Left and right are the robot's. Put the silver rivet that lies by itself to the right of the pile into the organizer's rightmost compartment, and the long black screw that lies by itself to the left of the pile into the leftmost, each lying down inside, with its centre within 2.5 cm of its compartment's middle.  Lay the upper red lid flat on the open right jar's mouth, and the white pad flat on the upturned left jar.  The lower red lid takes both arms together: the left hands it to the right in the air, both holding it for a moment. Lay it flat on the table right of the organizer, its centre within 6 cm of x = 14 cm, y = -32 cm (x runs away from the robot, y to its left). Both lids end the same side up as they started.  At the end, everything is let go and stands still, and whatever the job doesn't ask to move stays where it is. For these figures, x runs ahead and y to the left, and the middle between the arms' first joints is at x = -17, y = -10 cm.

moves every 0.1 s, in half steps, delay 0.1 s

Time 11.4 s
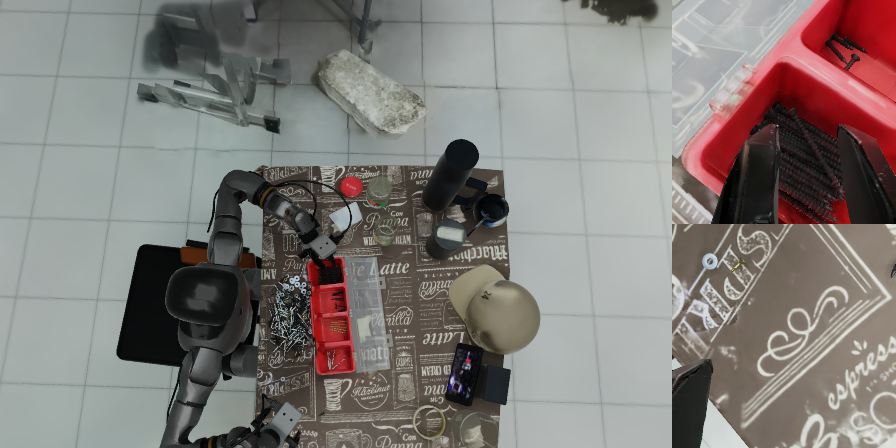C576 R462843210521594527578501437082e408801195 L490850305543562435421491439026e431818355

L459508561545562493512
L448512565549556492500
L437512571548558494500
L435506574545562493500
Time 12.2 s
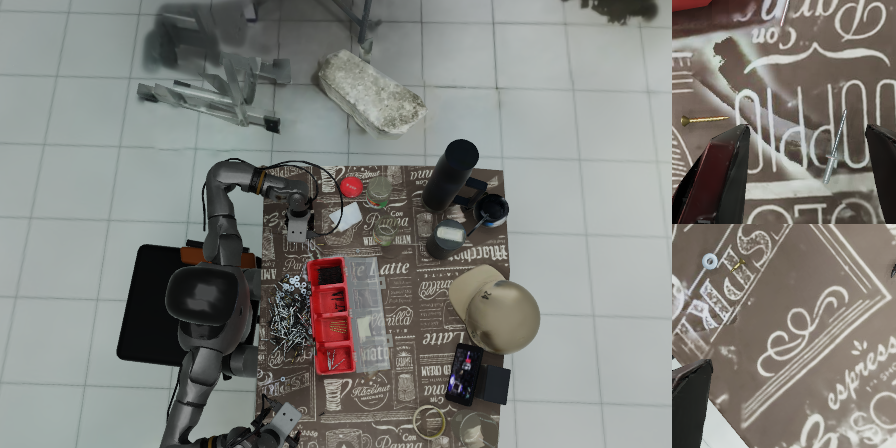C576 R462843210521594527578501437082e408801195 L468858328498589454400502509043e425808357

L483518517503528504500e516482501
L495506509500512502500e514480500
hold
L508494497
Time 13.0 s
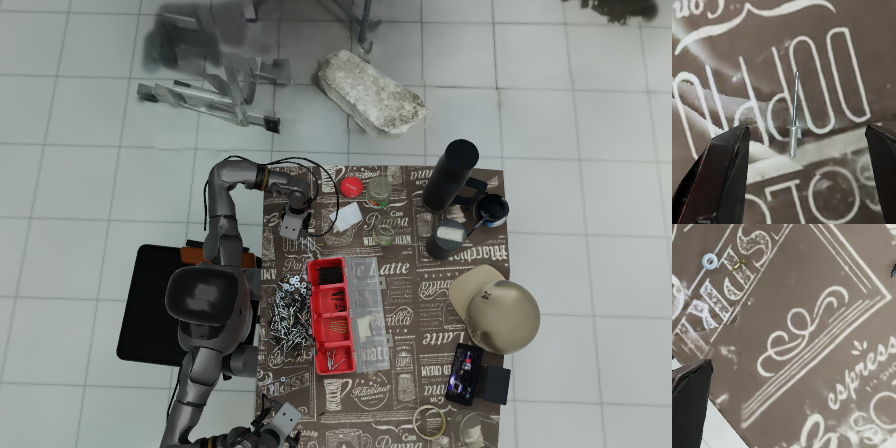C576 R462843210521594527578501437082e408801195 L464862331488590457403499525043e427806357

L504496499
hold
hold
hold
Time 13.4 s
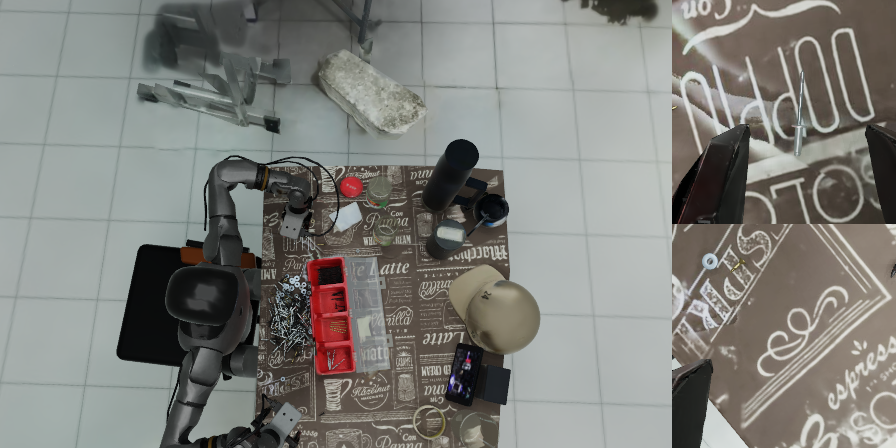C576 R462843210521594527578501437082e408801195 L465861331489589457403500525043e427806357

L500514498490504502494
L501526496481506505494
L495538493475506508488
L484544490476504512488
L478544489484502513488e513530496
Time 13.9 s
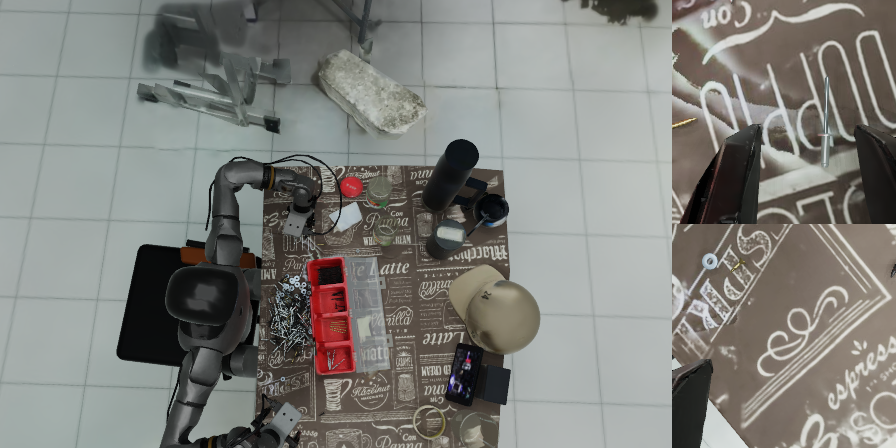C576 R462843210521594527578501437082e408801195 L467864330488584448404504528031e431809357

L478538491492502511488e512518496
L481528493497502509490
L489520492497500505495
L491514495
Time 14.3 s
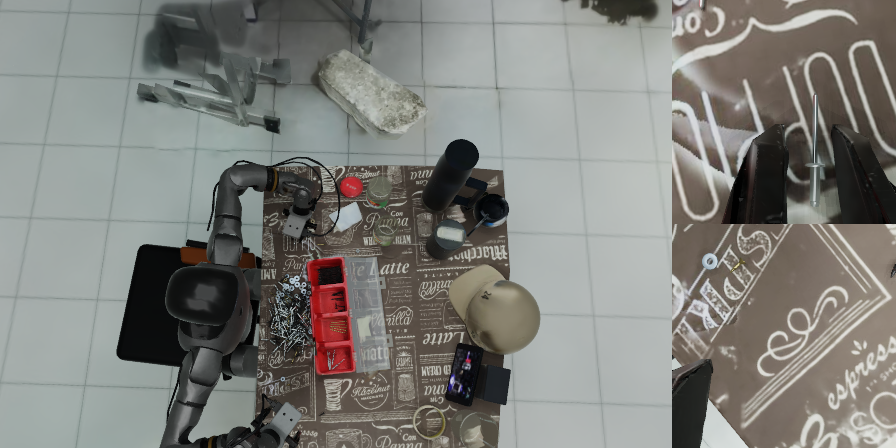C576 R462843210521594527578501437082e408801195 L465869328483580442404501529016e432813356

L494510501
L494508501500500502494
L494508501500500502494
L494508501500500502492
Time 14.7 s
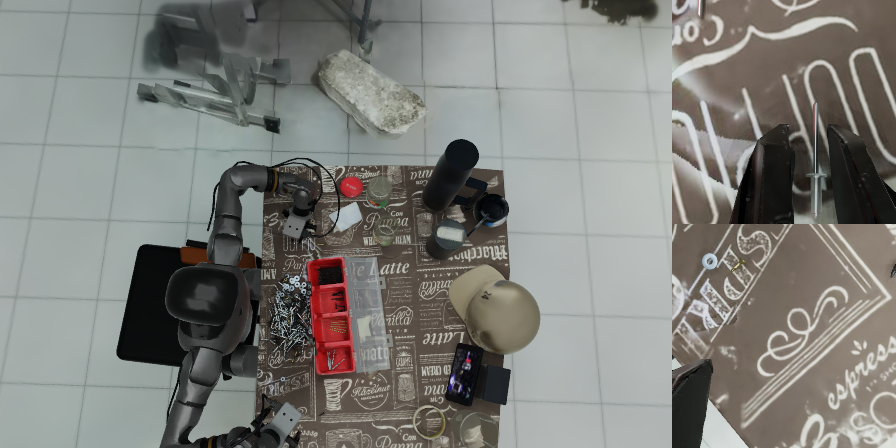C576 R462843210521594527578501437082e408801195 L465870327483579441405502530012e432814356

L496508501502500502494
L496508501502498502495
L496508501
L496508503
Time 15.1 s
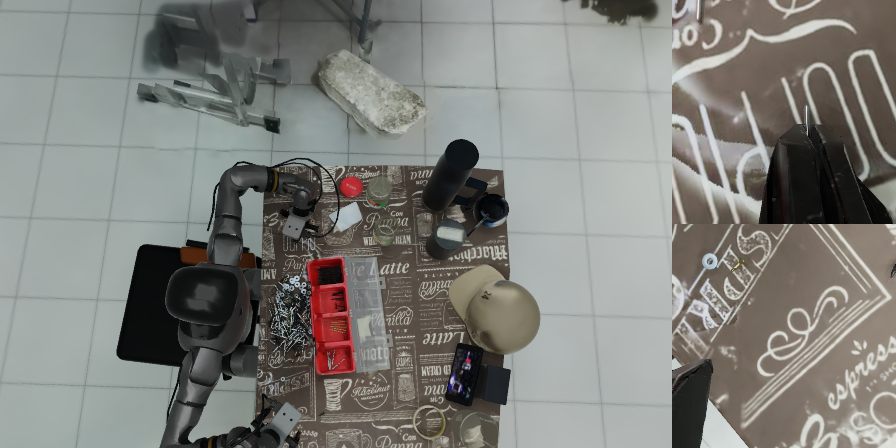C576 R462843210521594527578501437082e408801195 L464870327483579441405502531001e432814356

L494508503
L494508503503498504504
L496488503
L498470502
L502446502
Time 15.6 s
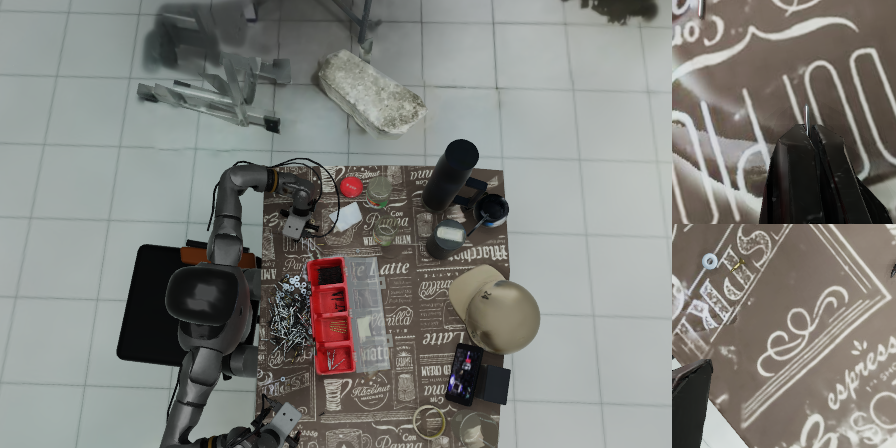C576 R462843210521594527578501437082e408801195 L464869328483580443404501529001e433812356

L517426493e520422499
L521432490e523426494
L524442486495500495500
L518464487493500495500
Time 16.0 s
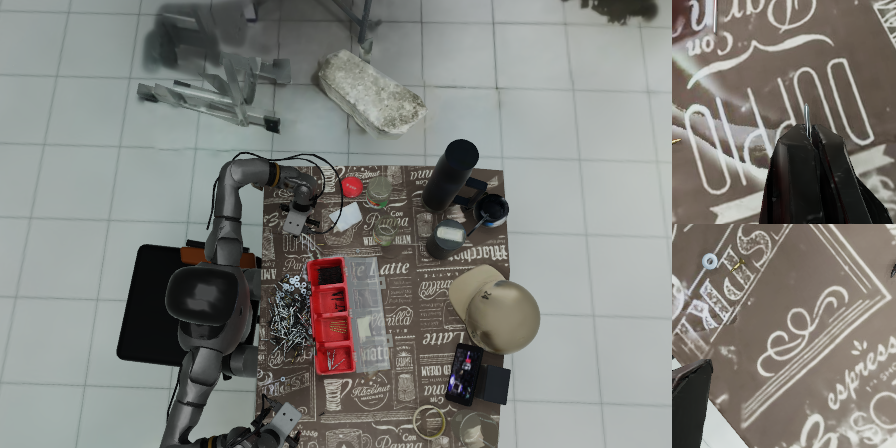C576 R462843210521594527578501437082e408801195 L465859329481581445404497530001e435801356

L515478491495500495500
L509490494
L504496497
hold
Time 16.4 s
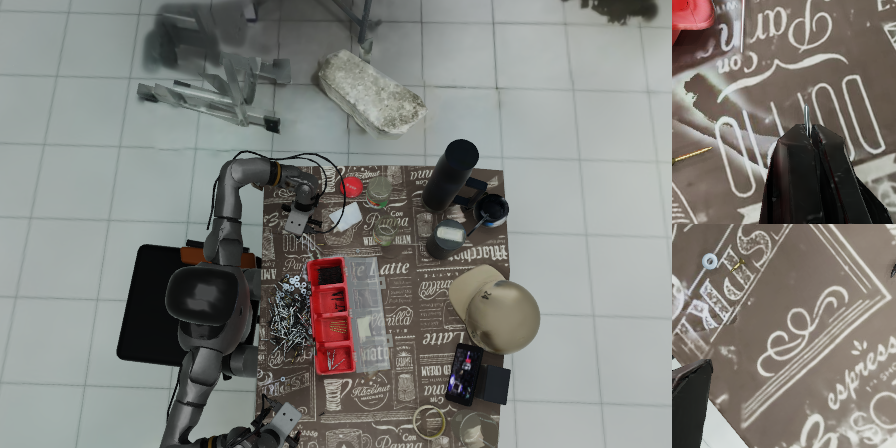C576 R462843210521594527578501437082e408801195 L467856327483580443404500529001e436798355

hold
hold
hold
L497504484495488495500
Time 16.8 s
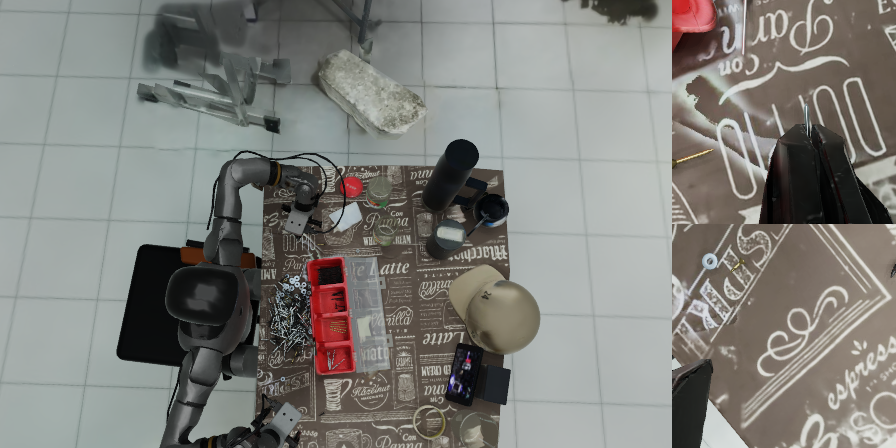C576 R462843210521594527578501437082e408801195 L467856327483580442404500529001e435798356

L495510470489476492500
L501504445475462486500
L513492431466456481500
L512486413457452487500
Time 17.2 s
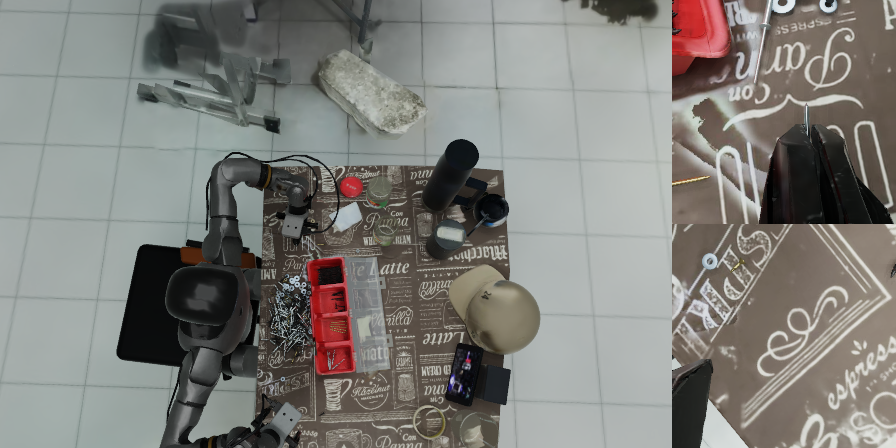C576 R462843210521594527578501437082e408801195 L466857321497573432401506511001e428802357

L514480400454452491500
L522474377450454502500
L528470362451458510500
L533474357465470520500
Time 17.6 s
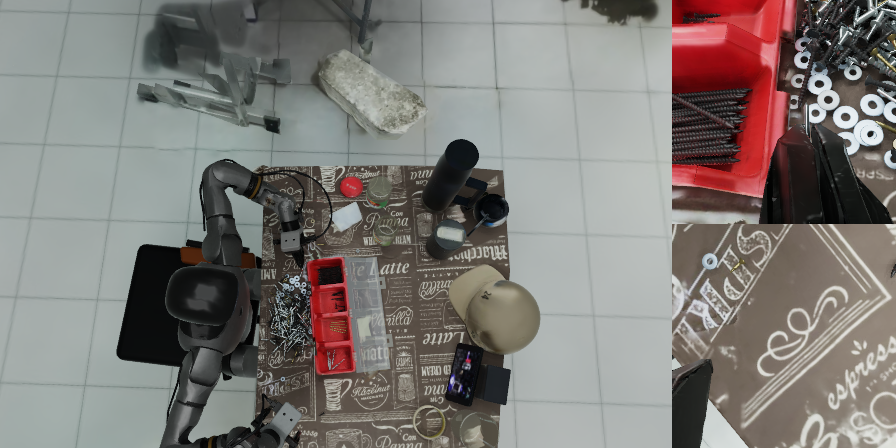C576 R462843210521594527578501437082e408801195 L471853303524551417403512480001e424808356

L529484357479480530500e576578483
L528496362500492536500e613592463
L524508364517500540500
L521522371543508540500
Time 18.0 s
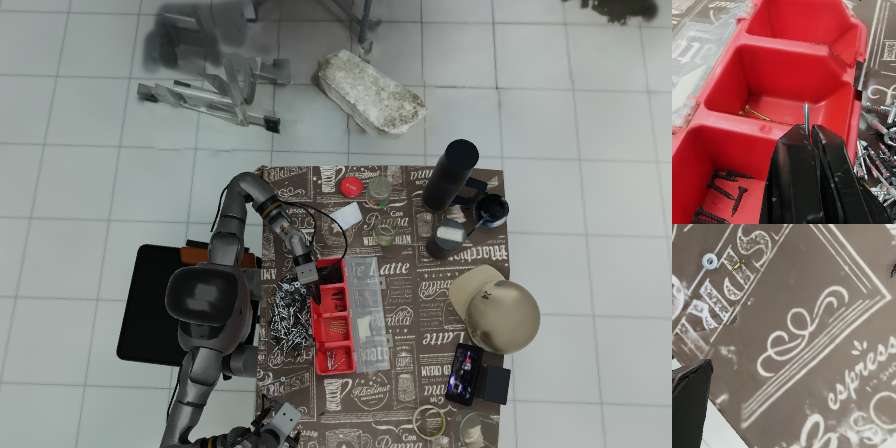C576 R462843210521594527578501437082e408801195 L484843277532539413406502466001e441820351

L523536379561510537500
L522550399577508526500
L529552420583502515500
L529552441582498503500
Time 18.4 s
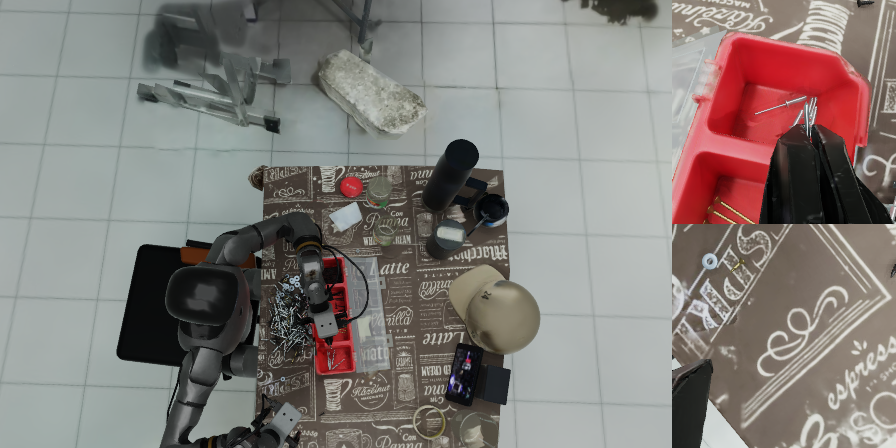C576 R462843210521594527578501437082e408801195 L490844252520566428404497471001e471822325

L528548449576496496500
L524562472557494491500
L522570486538492488500
L520574501518494489500e494506479
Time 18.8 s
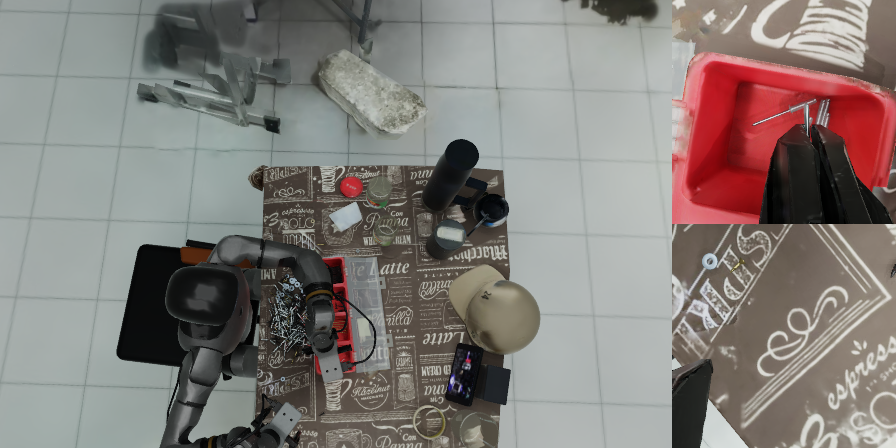C576 R462843210521594527578501437082e408801195 L492853243519589459404508472001e477813300

L513566496507498491500e495512495
L510552496501500492500
L505540491499502494500
L505522491499504492500
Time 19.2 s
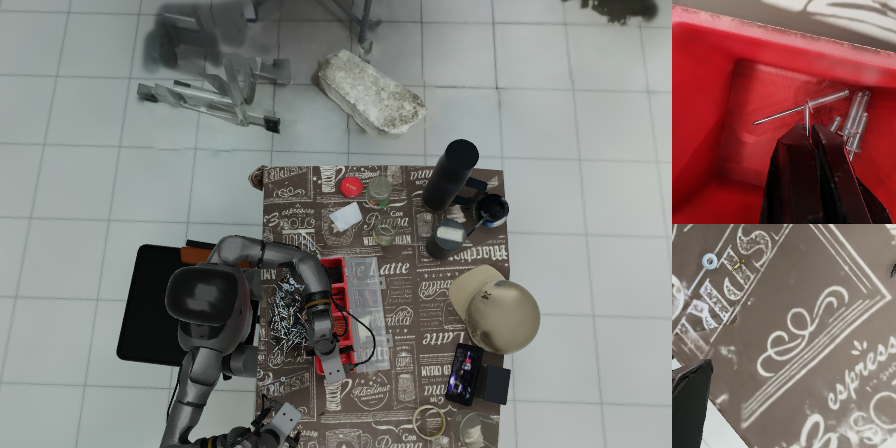C576 R462843210521594527578501437082e408801195 L493866244522591465406511469001e476816299

L507514491499504492500
L505504491499504494500
L505498493501504494500
L501498496501504496514
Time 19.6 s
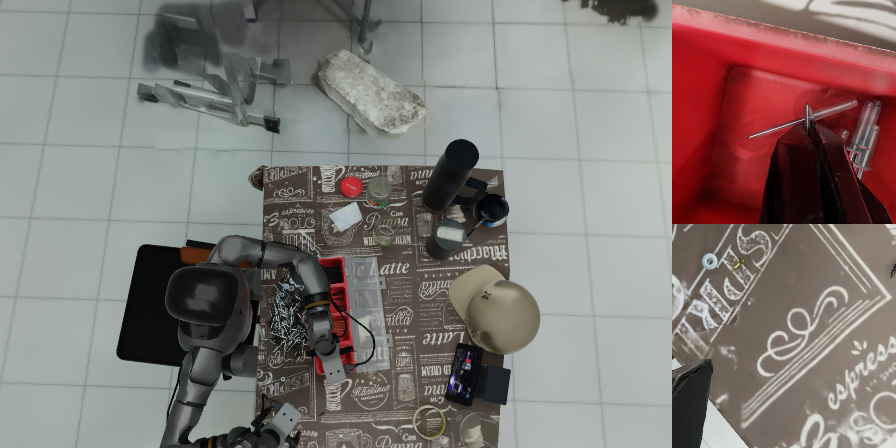C576 R462843210521594527578501437082e408801195 L494868243523591464406511469001e476817299

L502498498501504494509
L501496494501504494505
L501494494499504496500
L503494495
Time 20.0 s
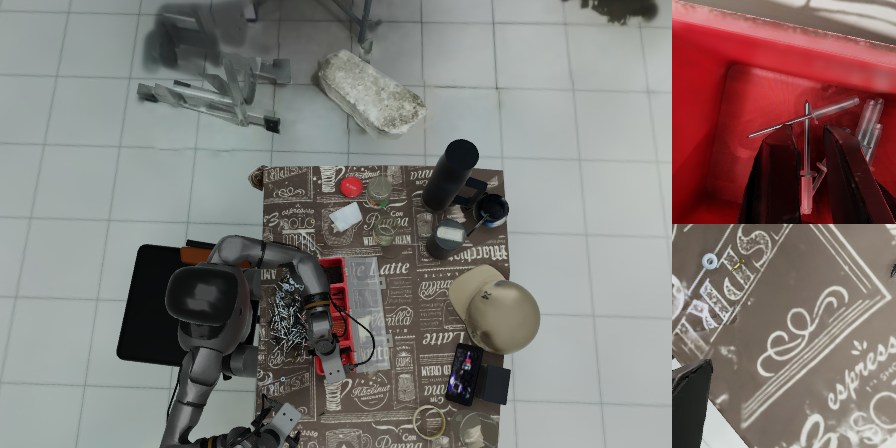C576 R462843210521594527578501437082e408801195 L494869243523591465406512469010e476817299

L501496496
L504496497
L502496498
L502496498
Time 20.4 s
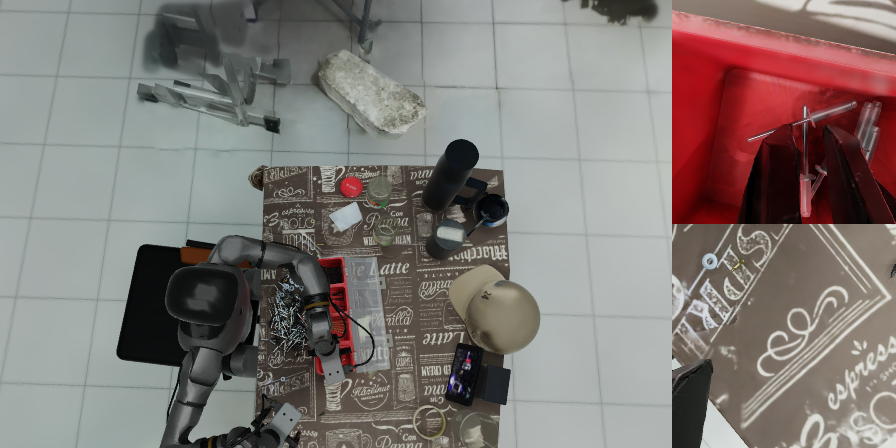C576 R462843210521594527578501437082e408801195 L494869243523591465405513470010e475817298

hold
hold
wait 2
L500470500
L500438500
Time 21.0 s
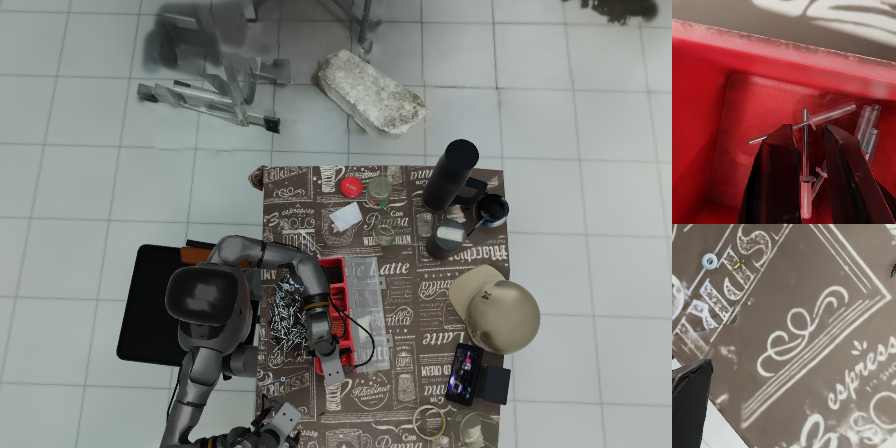C576 R462843210521594527578501437082e408801195 L495868242524590464405514471010e476816298

L496410503
L490400504
L494422523484498503500
L495448541470496503500
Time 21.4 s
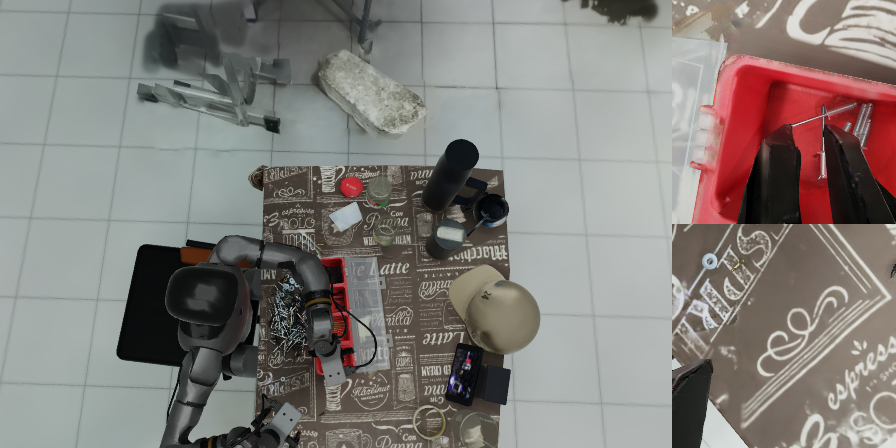C576 R462843210521594527578501437082e408801195 L496853243527589463406516470010e477811300

L492466576451490500500
L490468597443486497500e461556671
L487470616447480497516e434544675
L489468619456476493516
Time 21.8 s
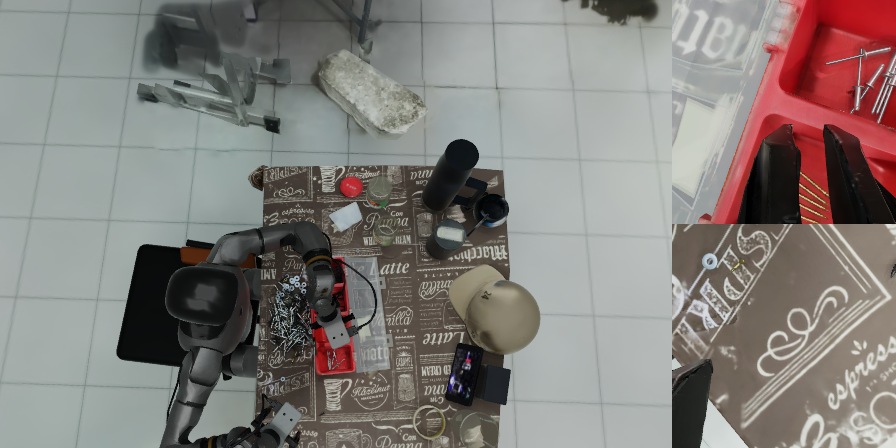C576 R462843210521594527578501437082e408801195 L497849261532578447411506456014e473817323

L489472617471472495525
L499476628481466495517
L501478630491464497525
L499484632496462499517e387448565
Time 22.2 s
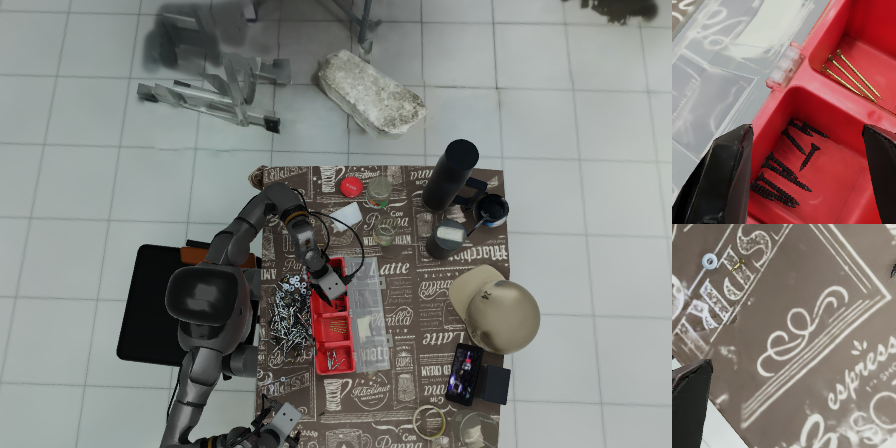C576 R462843210521594527578501437082e408801195 L495848286543571445422499438044e455816347

L504484633499460496533e392442546
L505486639503456495525
L519472641508456487514
L528470643510454484500
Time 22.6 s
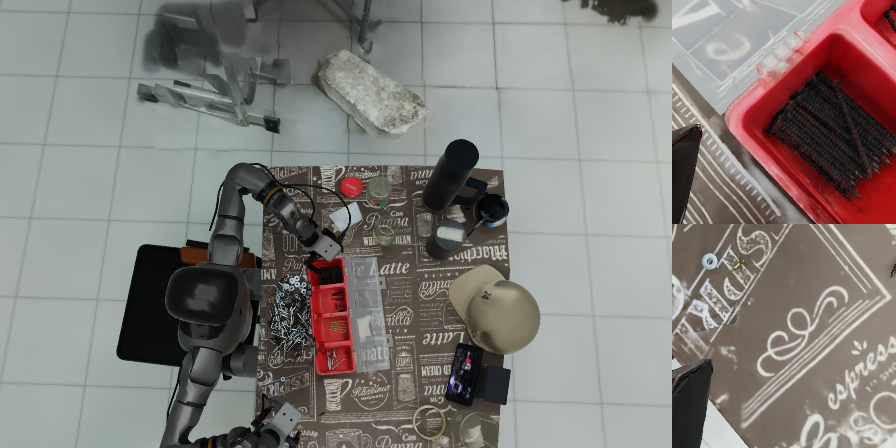C576 R462843210521594527578501437082e408801195 L492851311551575458440496420080e435809356

L521488655512452488500
L508506661513450492500
L504518661509448492500
L504524659507448491500
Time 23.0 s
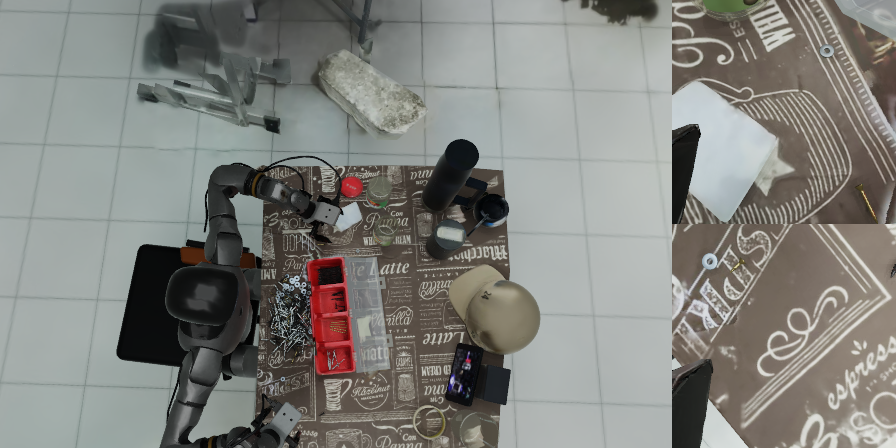C576 R462843210521594527578501437082e408801195 L495850336566572478466503406081e424814356

L509534653500450486500
L510542646495452483500
L513548613493462485500
L513552581494472489500
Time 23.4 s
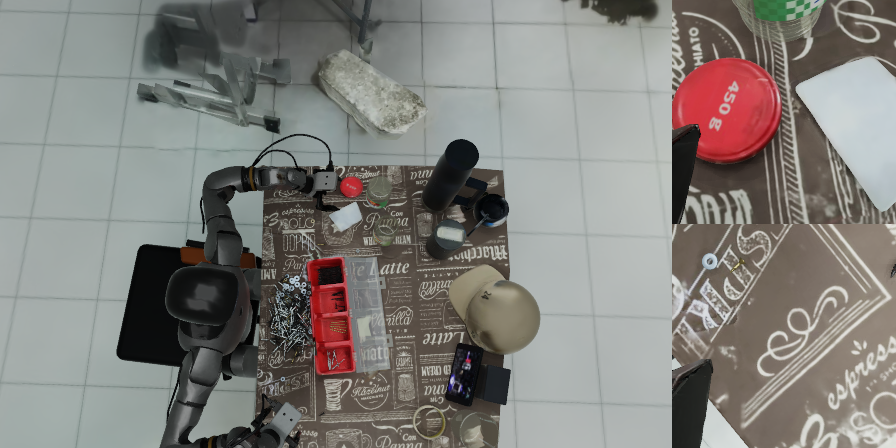C576 R462843210521594527578501437082e408801195 L498855360577564498496502400081e419820354

L505538544497486496500
L494524523500492502500
L489510510503498506500
L491506506
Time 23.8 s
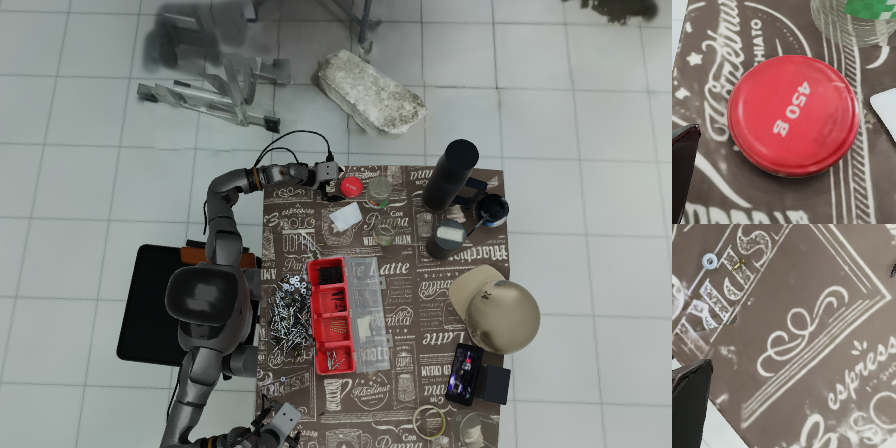C576 R462843210521594527578501437082e408801195 L500859367580560503505499400081e421824353

L490506504
L490506504
L494504503
hold
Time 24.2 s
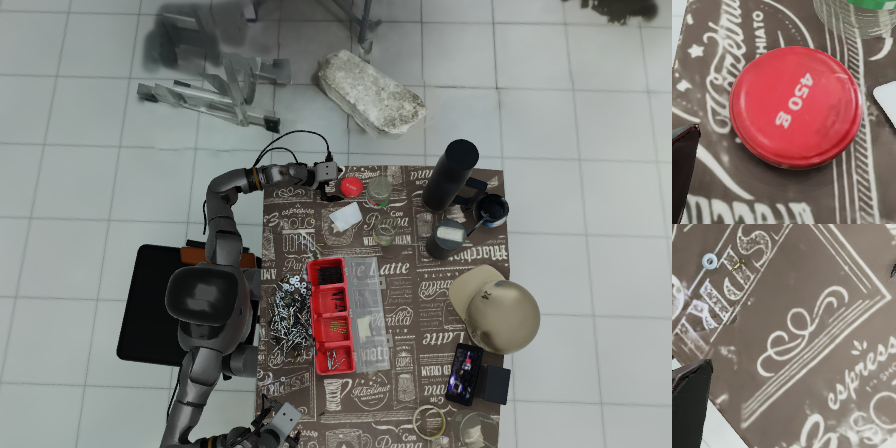C576 R462843210521594527578501437082e408801195 L499860368579561503505499400081e421823353

hold
hold
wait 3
L508508501500488498500
L518516499500474498500
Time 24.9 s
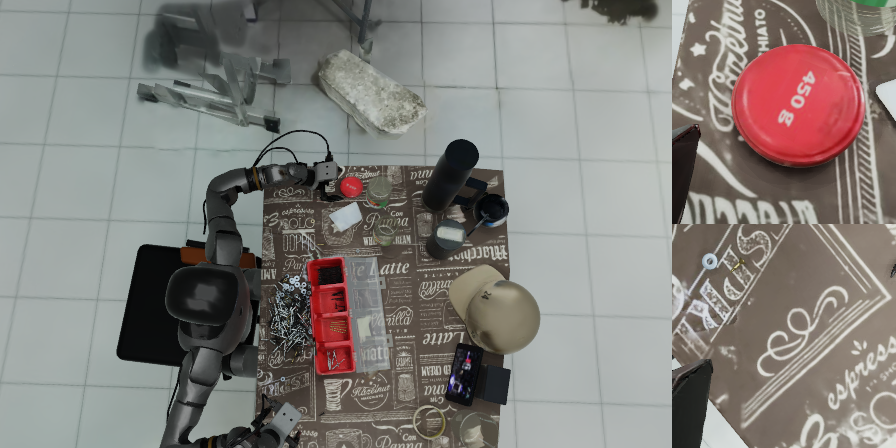C576 R462843210521594527578501437082e408801195 L499860368579562505506500400081e421824353

L526526498499470496500
L526530496498472498500
L520532499498480500500
L516528501498488502500
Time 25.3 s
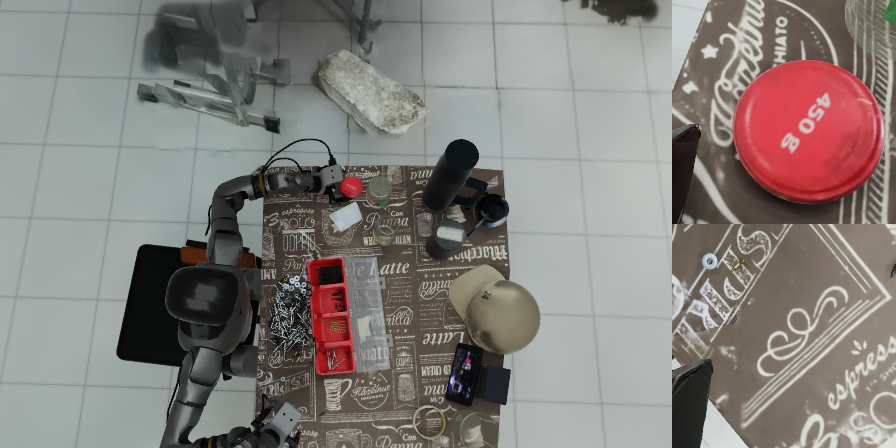C576 R462843210521594527578501437082e408801195 L504864369578560518522500402081e424829351

L512522502
L512516500
L506510501502498500475
L504506497502500498475
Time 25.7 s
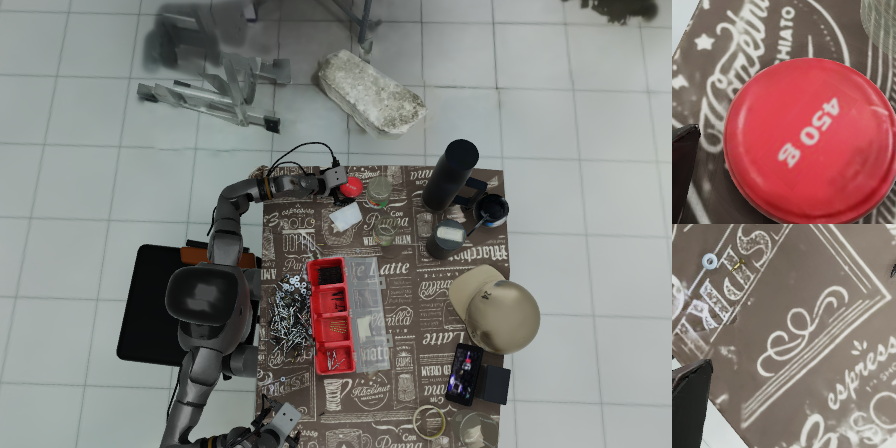C576 R462843210521594527578501437082e408801195 L506867369577561520526500403076e427831350

L504502497500500498485
L504500497500500498491
L504500497500500500492
L503500495500502500492
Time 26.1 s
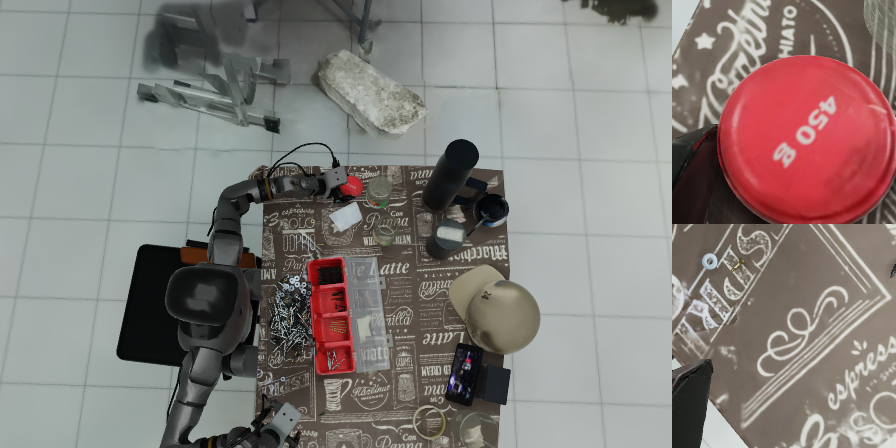C576 R462843210521594527578501437082e408801195 L506868369577560521526500404065e427831349

L501482496
L500462498
L500436498
L499422496
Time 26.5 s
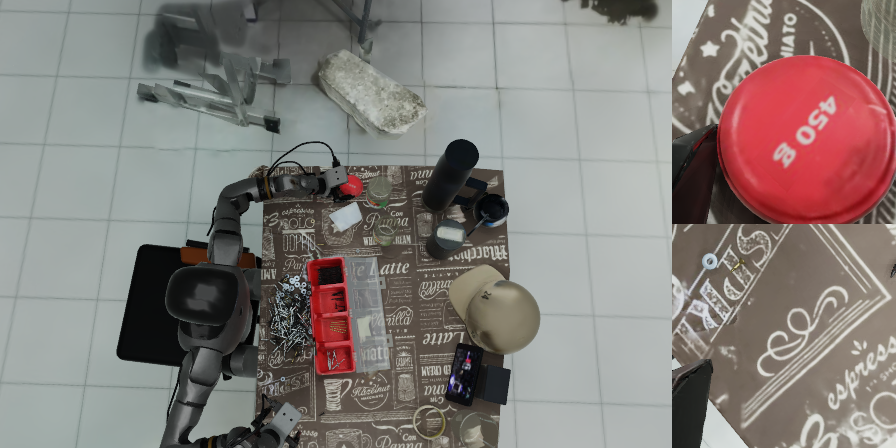C576 R462843210521594527578501437082e408801195 L506864369576561521526502403065e427830350

L497428494
L497442492
L499464494
L499482496
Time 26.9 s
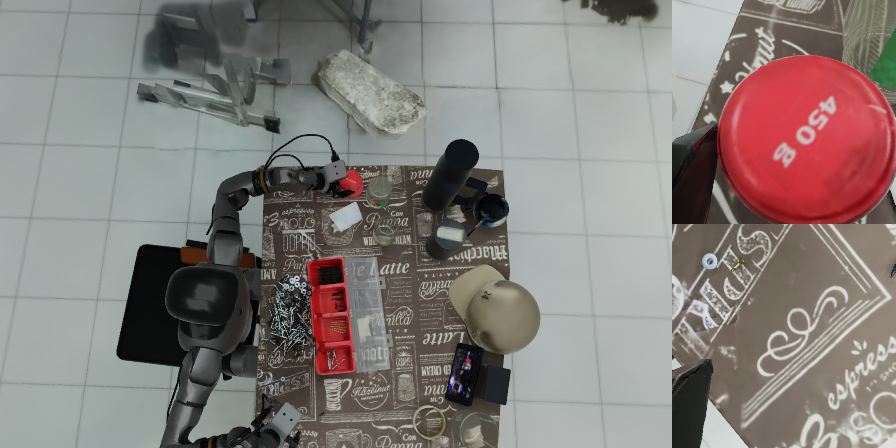C576 R462843210521594527578501437082e408801195 L505854369577561521526501403065e427826352

L500492500
L502494500
L502494500
hold
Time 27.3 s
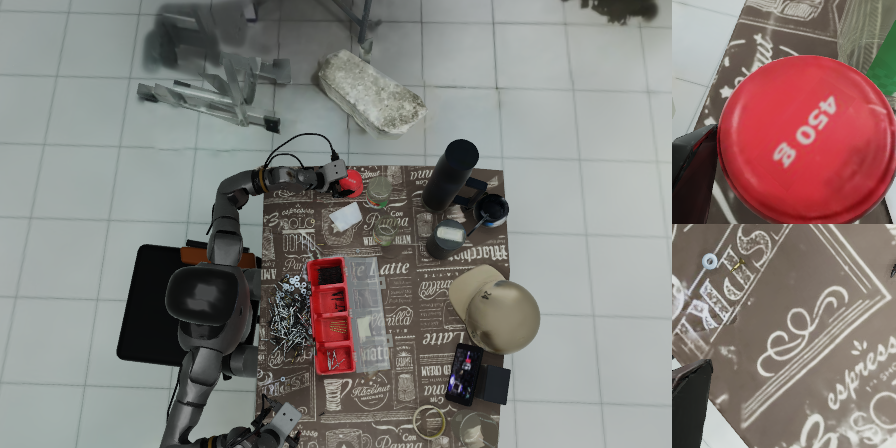C576 R462843210521594527578501437082e408801195 L505853369577561521526501403065e427825353

hold
hold
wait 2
L494482479500504500490
L489462457502510498490
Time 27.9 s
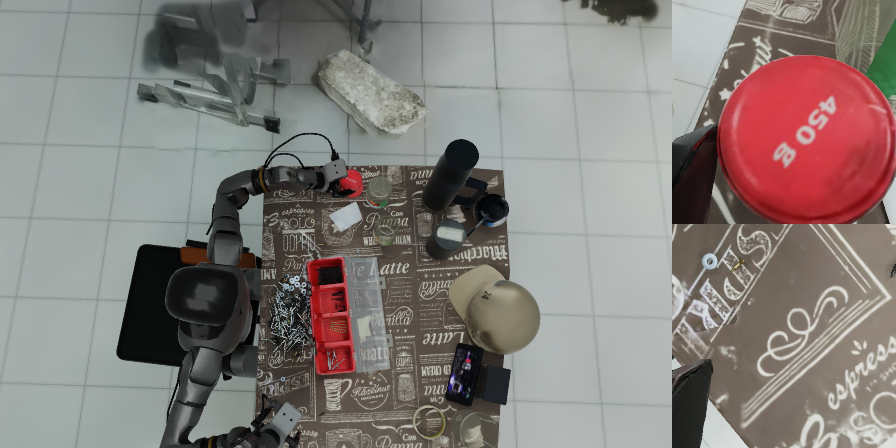C576 R462843210521594527578501437082e408801195 L505852368577561521526501403065e426825353

L494432424501518492490
L501412407500522486490
L523408395499526480490
L541410392500530474490
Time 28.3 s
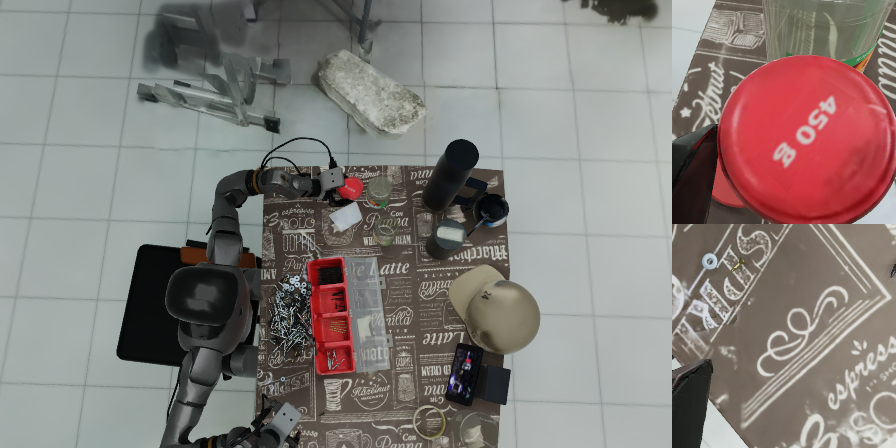C576 R462843210521594527578501437082e408801195 L505840356582556514517500401065e427824353

L571432401499532480490
L588454408500534488490
L597490427504534510490
L594526442507534529490
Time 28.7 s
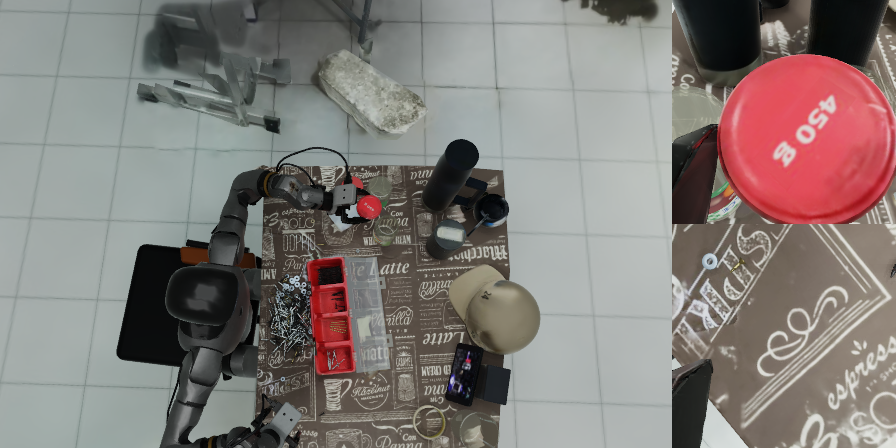C576 R462843210521594527578501437082e408801195 L518825338590544496495500400065e438819354

L568546471510524535490
L538572488510516537490
L512580502511506529490
L506556501507504515490
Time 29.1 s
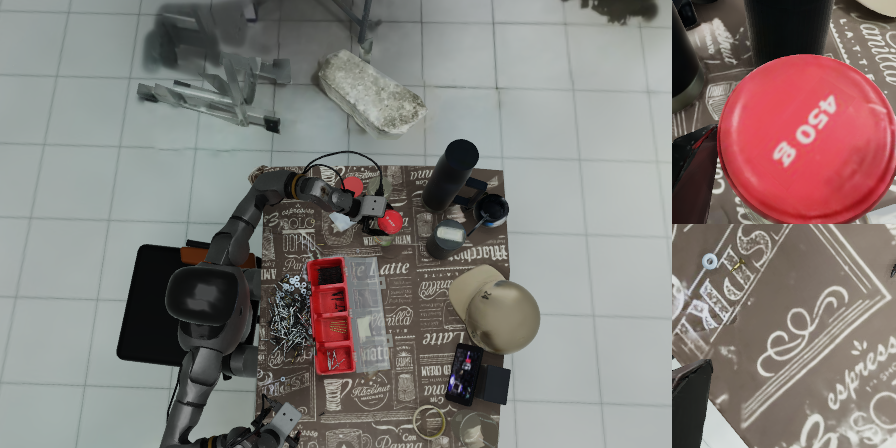C576 R462843210521594527578501437082e408801195 L530829331580557484480501402065e452811350

L502534502503502506490
L506520499
L506508497
L506502497
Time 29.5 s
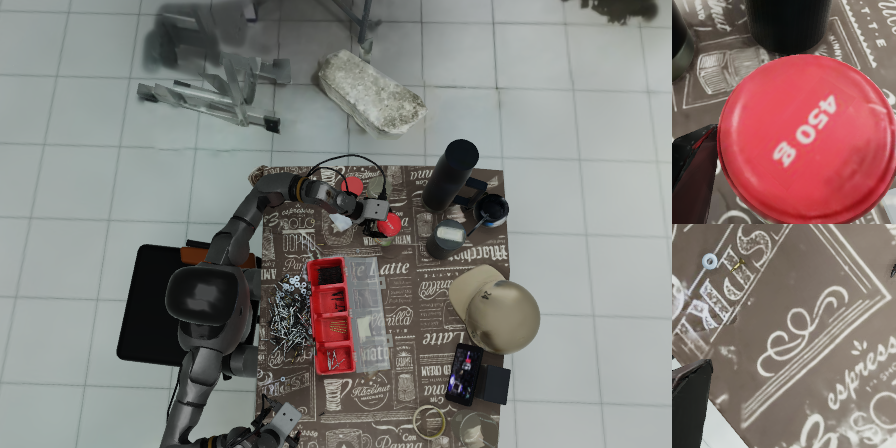C576 R462843210521594527578501437082e408801195 L530836332577562484478501402065e453812350

L506498497502500498517
L506498497502500498517
L506496497502500498512
L506494497
